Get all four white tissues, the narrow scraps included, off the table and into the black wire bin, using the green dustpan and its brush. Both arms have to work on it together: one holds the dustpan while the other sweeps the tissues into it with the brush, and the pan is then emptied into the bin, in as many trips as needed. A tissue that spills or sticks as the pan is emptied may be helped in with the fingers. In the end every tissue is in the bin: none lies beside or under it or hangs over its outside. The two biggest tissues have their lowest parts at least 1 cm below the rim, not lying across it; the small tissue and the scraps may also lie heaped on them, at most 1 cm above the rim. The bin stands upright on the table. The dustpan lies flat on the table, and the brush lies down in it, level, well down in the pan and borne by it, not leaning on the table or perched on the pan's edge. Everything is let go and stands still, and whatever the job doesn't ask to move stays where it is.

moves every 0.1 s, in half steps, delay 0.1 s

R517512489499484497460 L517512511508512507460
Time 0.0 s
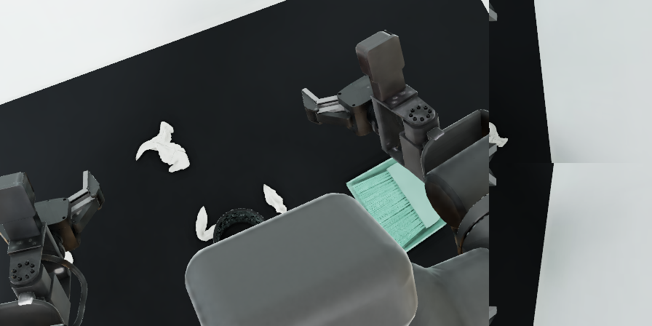C574 R533724350455557569584502554107e594719251 L433725309482556581597497523107e460721195

R536524479500468496460 L533524521515524516460
R555536478499464491460 L547548516513530518460
R555540474497464490469 L550548515513530516461
R555540474497464490482e604414484 L549548517513530516474e444462466
R555540474497464492491e592414490 L547546518513530518486e446474484
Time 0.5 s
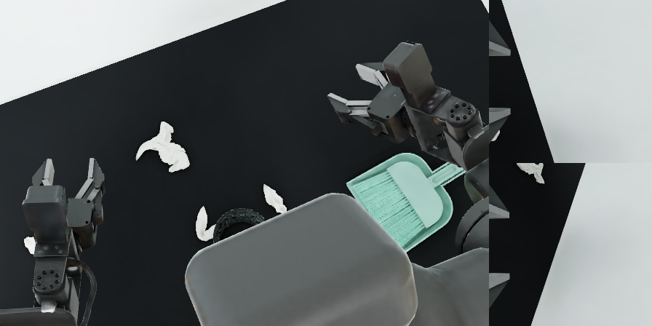C574 R541730345436558551562499579050e617705248 L442731316495539592599511501043e449713182

R557540474497464490500 L545544517514530518500
R555538474499464491500 L544540519514530518500
R553538473498464493500 L543540521514530518500
R555538474497464492500 L543538523516530519500
R554536476499464491500 L541540522516528519500
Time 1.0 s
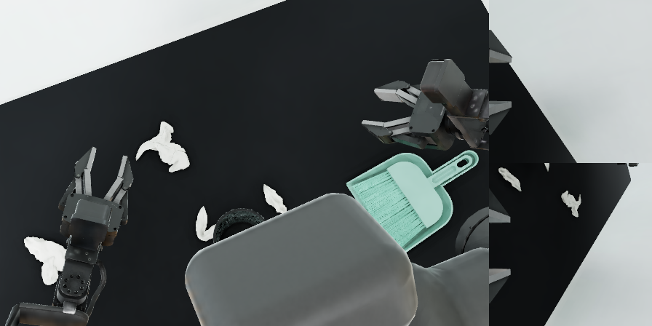C574 R553738337426562526531498595049e632690248 L453739321515525596593529478041e440710184

R553534478499464491500 L540538524517528517500
R552536477498464493500 L540534524515528516500
R551534479498464493500 L536534522514528518500
R550534476498464493500 L530526518514522514500
R550534476498464493500 L520522514509516510500
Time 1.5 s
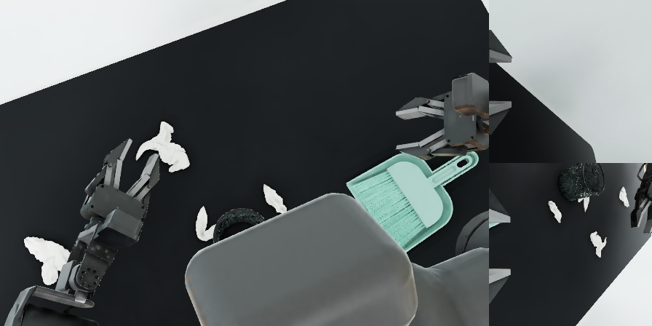C574 R563744332425566502500497600049e637683254 L462746326533515593581546464041e436714193

R550534476498464493500 L512512509504508506500
R549532478498464495500 L504504506
R546532479500462496500
R546532479500462494500
R541536481500468494500
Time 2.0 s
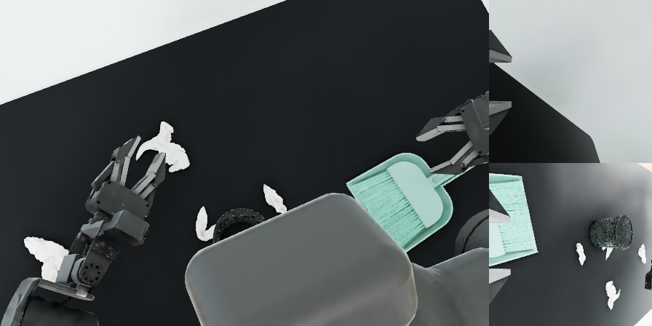C574 R575752325431569476466498594049e639681265 L464748327537514592578550461041e435715197

R535536486500474496500
R523528490499482497500
R512524496499490497500
R505526498
R504524500
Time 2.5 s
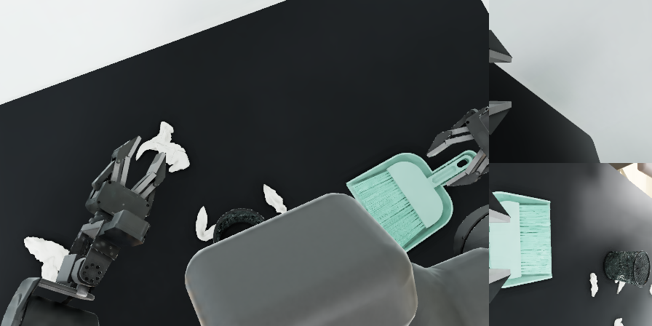C574 R581759322439570465450500587049e638682272 L464748327537514592577550461041e435715197

R502518501500498500500
R502516501
R502514501
R503512499
R503512499500498500500
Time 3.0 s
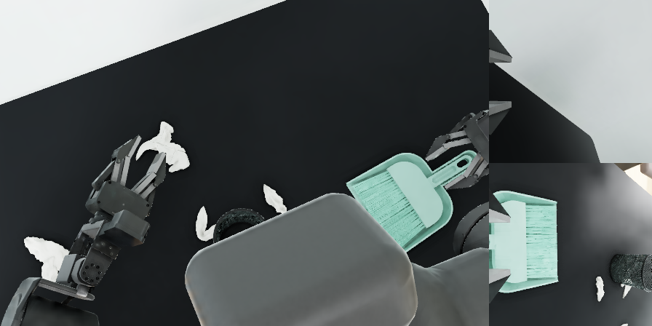C574 R582763321439571464449500586049e637684274 L464748327537514592577550461041e435715197

R503514499
R500510500
hold
hold
hold
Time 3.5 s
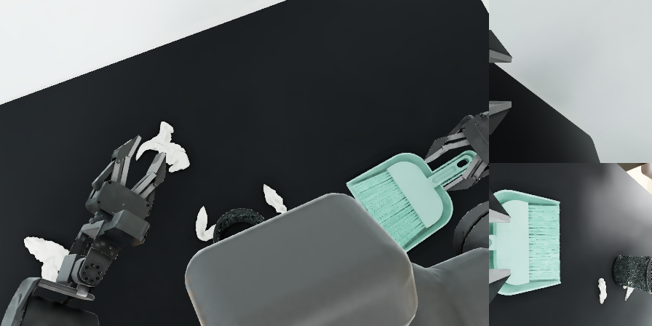C574 R582765321439570463448500586049e636686274 L464748327537514592577550461041e435715197

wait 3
R508512501506498489500
R517524500512498481500
R498528493509498486500
R480532484
R475528482
R477522487
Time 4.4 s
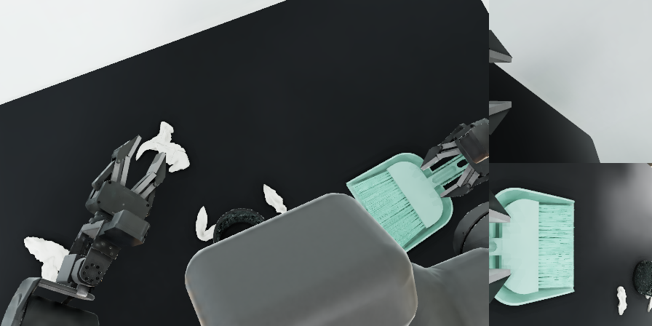C574 R581773319447578467447500585049e636686273 L464748327537514592577550461041e435715197

R476514489
R475510486
R475506486
R477504487
R491492495
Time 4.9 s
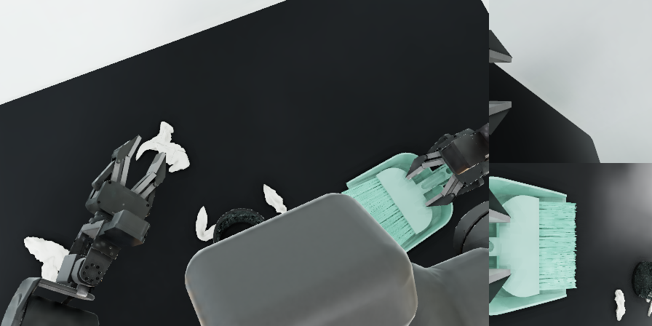C574 R576776317447578467447500585049e635688272 L464748327537514592577550461041e435715197

R506484500
R525474514
R535468522
R549480529501502498500
R551494530501502496500
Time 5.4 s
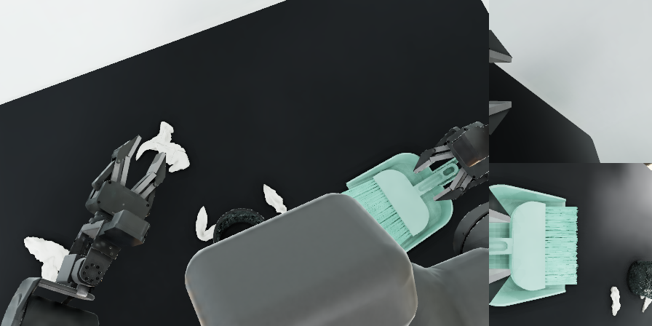C574 R582770320446578467447500585049e636685272 L464748327537514592577550461041e435715197

R535500522
R524508520505500493500
R523514517506500489500
R522514515505500491500
R514508509504500495500
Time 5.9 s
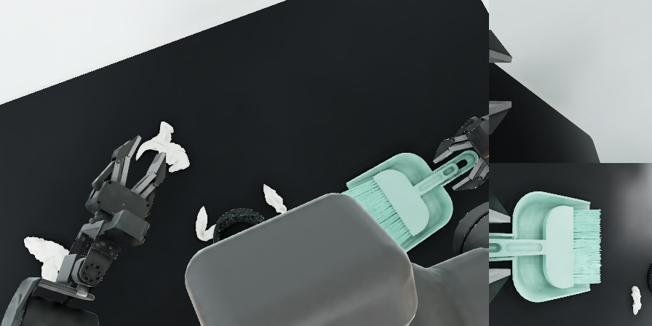C574 R589773324451582470448500585049e637684275 L464748327537514592577550461041e435715197

R510508508504500495500
R510510508504500495500
R510508508502500494500
R508508507502500494500
R508506507504500495500
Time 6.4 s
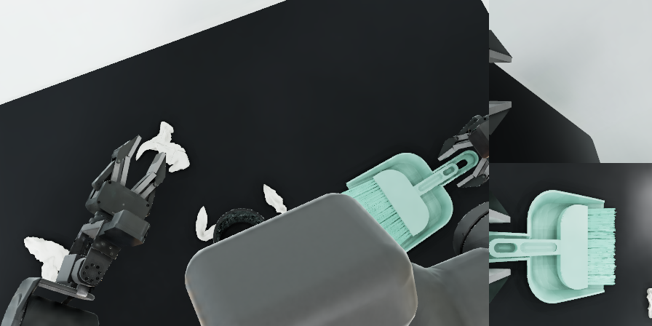C574 R592775326455585472447500585049e636684275 L464748327537514592577550461041e435715197

R509506505504500495500
R509506505
R505504504
R503502503
hold
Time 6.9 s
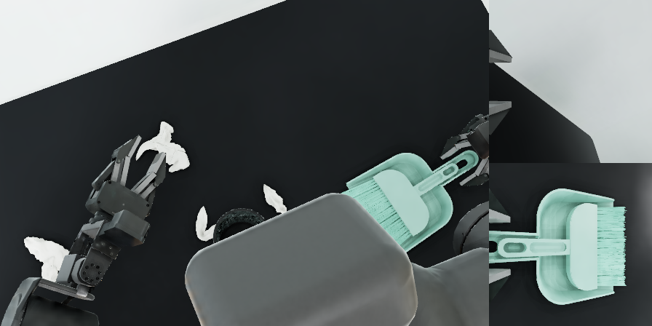C574 R593776327457586473447500585049e636685275 L464748327537514592577550461041e435715197

hold
hold
R483502489499500504500
R464504478495500507500
R453504471491500512500
R451500471491500514500
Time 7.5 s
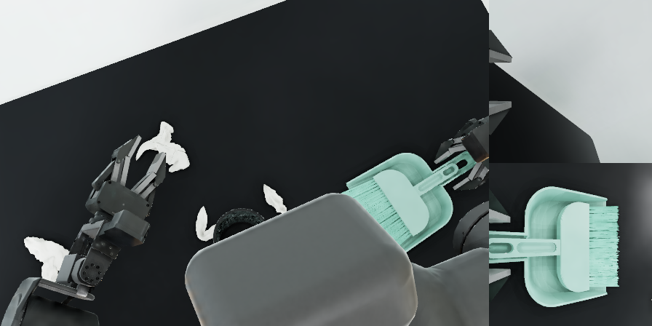C574 R588777323453583471447500585049e636686275 L464748327537514592577550461041e435715197

R453500471492500514500
R453500471492500516500
R454500474490500515500
R463500479491500512500
R477500487495500507500
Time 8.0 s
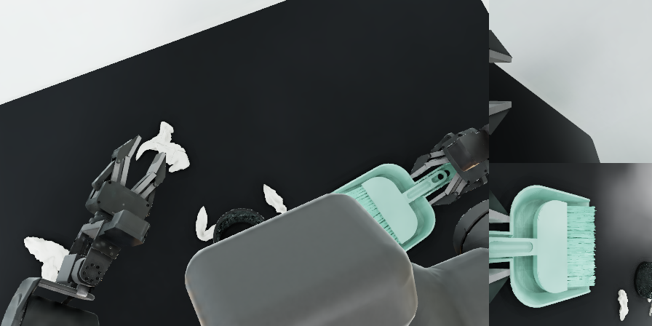C574 R578777317445576465447500585049e634690274 L464748327537514592577550461041e435715197

R498498499498502506500
R512496507497502507500
R517496511
R515498512
R512496509
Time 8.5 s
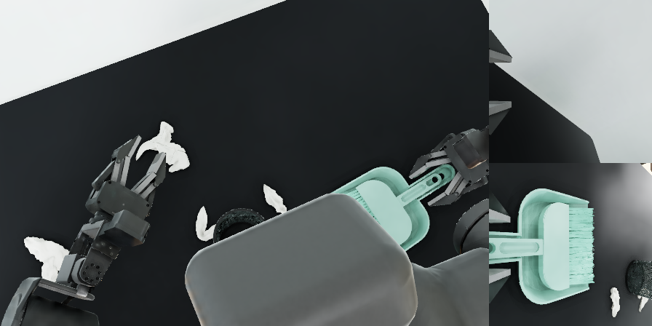C574 R579777318441572464448500585049e632691275 L464748327537514592577550461041e435715197

R511498506497500501500
R510498508
R510498508
R510496508
R505498504
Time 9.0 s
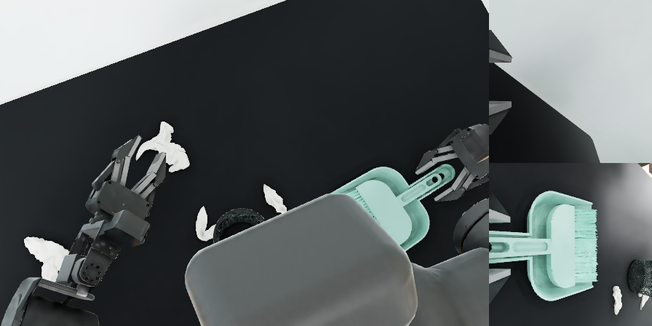C574 R581776319440571463448500585049e632692276 L464748327537514592577550461041e435715197

hold
hold
hold
R500498500499500502460 L518502503486504503500
R500498500499500502460 L536504507473508509500
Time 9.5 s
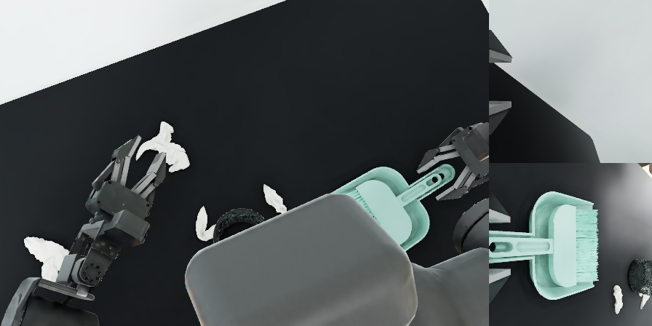C574 R582776320440571463448500585043e632692276 L464749328537516591577549460041e435715197

R498496499499500502463 L547494507470512510500
R497492497499500504470 L546494509470512510500
R488478498495500509470 L545494511470512510500
R482466497493500512470 L549492512470512510500
R463466512494500511490 L549490512470510510500
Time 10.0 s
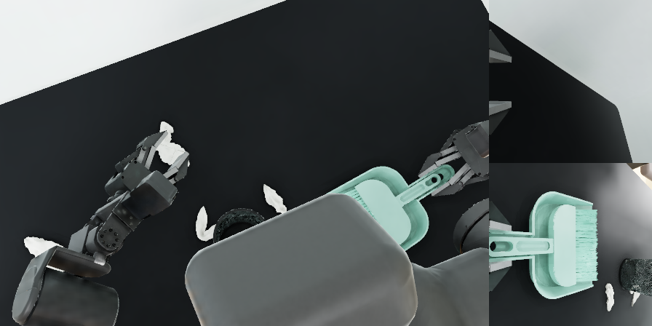C574 R580773319437568461448500585030e632692277 L475751329542546578568541440041e434716203

R448470525495500509490 L549490512470510510500
R438478539 L545490511474510507500
R436488544501502503490 L539490510478510507500
R441492542 L532492510481508506500
R441492542 L532492510481508506500
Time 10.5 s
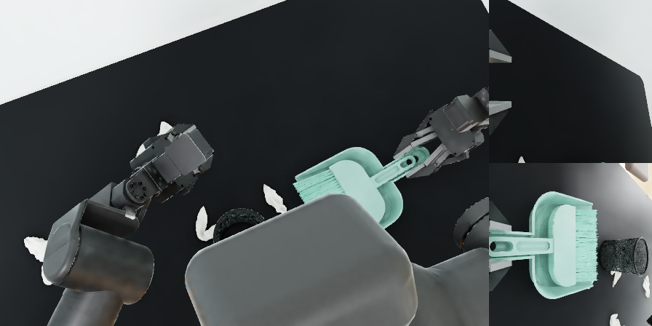C574 R568768327434564460449501586030e629695281 L484751331543567561560529426041e434719219

R439494543 L533496508480508507500
R439492543502502501490 L529498509480508507500
R441494544 L529498507480508507500
R438492545 L529498509480508507500
R439494543501502503490 L531498508480508507500
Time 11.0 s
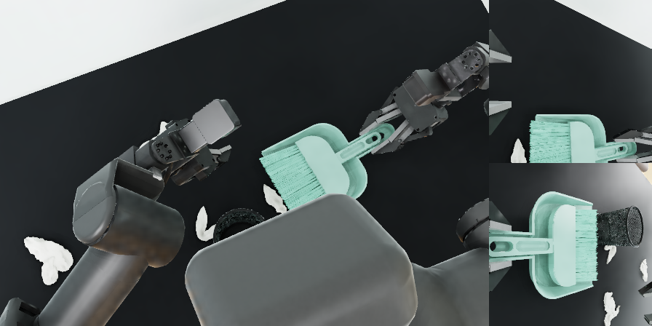C574 R553768337434564461450501587030e621701287 L492751332542580544554517418041e435718237

R439494543 L527500508480506507500
R436494540 L529500509480508507500
R439492537502502501490 L525500507480508507500
R435494525 L519498505485506507500
R429494514 L515498506488504504500
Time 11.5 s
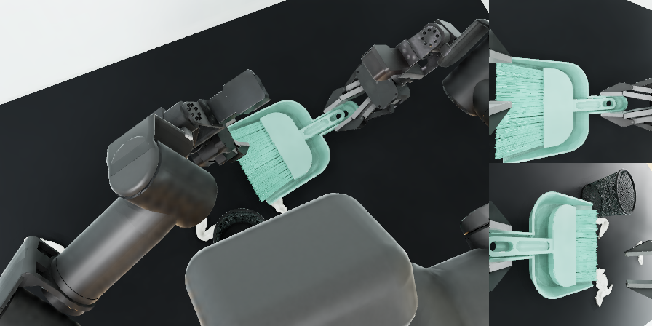C574 R538767346433564463452500588030e612706294 L499751334539588526548504413041e437713255

R433492507500500500490 L514500503490502503500
R441492499503502499490 L506502502495502502500
R448494491 L503502499
R454496485503500499490 L501502498
R463498490
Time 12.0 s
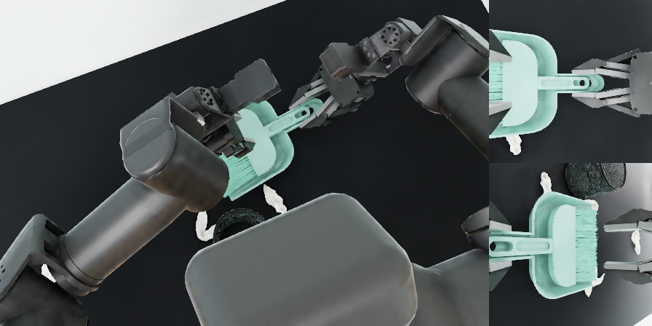C574 R524766346433566465454500589030e606709296 L501751334538590521547501412041e439710261

R470494489501498496490
R478496490503498497490
R481496488503500497490
R486498491
R487498489501498498490
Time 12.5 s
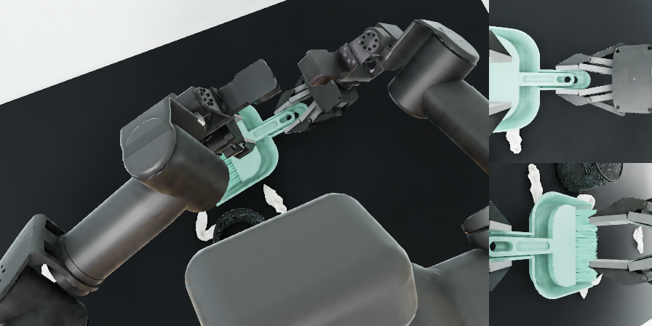C574 R518766344436569466454500589030e604710296 L501752334538590520546501411041e439710261

R489500489501500496490
R488500491
R489498489503498499490 Le511506498
R492500493 Le511506498
R496500494
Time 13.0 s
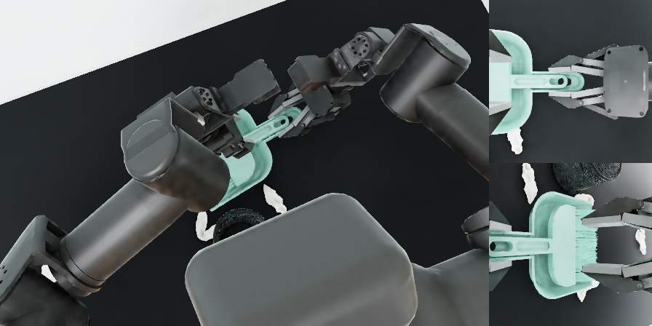C574 R516766342438571467453500588030e604711295 L501752334538590520546500411041e439711260

hold
L499496502
hold
hold
hold
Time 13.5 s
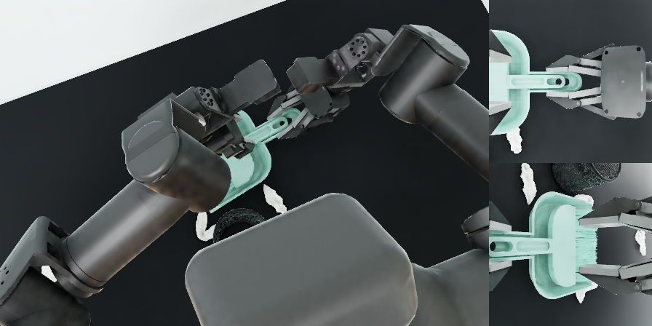C574 R515766342438571467453500588030e604711295 L501752334538590520546501411041e440711260

hold
hold
L509520504502500494500
L518542509504498489500
L519552505502498488500
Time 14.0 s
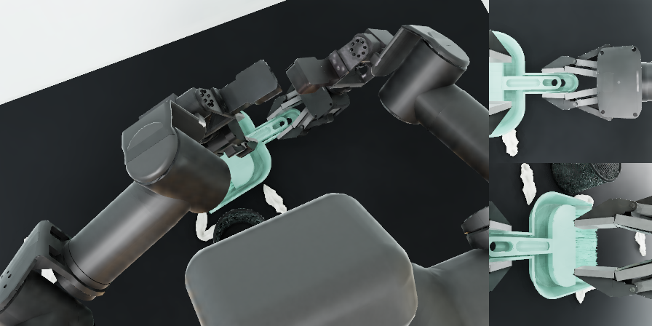C574 R515766342438571467453500588030e604711295 L503755336541588523546501411041e442713258

L516546504502498490500
L507528503
L504524501
L507524505
L504520501501500498500
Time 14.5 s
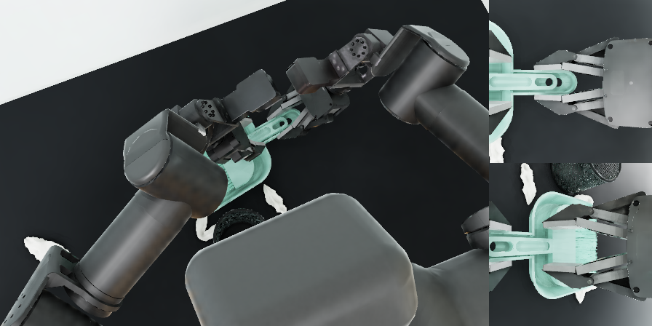C574 R515766342438571467453500588030e604711295 L505762336545586524547500412041e445717253

L497516497499500502500e489496502
L491516496e484492509
L490512498498500506500
L488510498497500507500
L489508496497500507500
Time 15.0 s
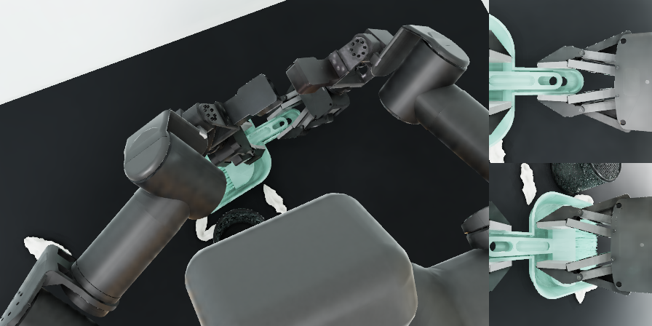C574 R515766342438571467453500588030e604711295 L505765336543587523547500412041e444716254

L489508496497500507500
L489508496498500506500
L494508500498500506500
L497508501
L502504501
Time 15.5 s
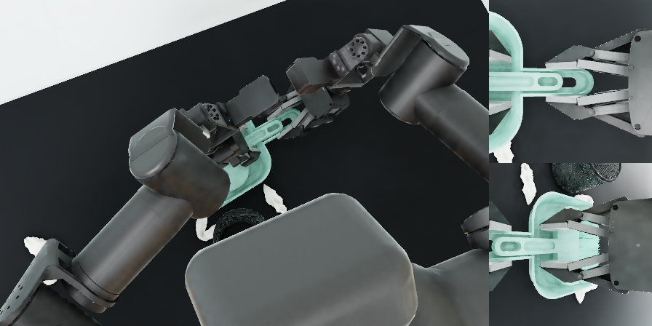C574 R515766342437571467453500588030e604711295 L503766335539589522547501412041e444715255

hold
Le495494507
Le495494507
L495500502
hold
